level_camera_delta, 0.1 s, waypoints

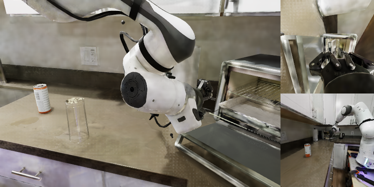R 222 261 569, 68 37 63, 29 -93 24, 37. Camera 426, 0 37 93, 100 0 0

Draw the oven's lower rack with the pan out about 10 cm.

done
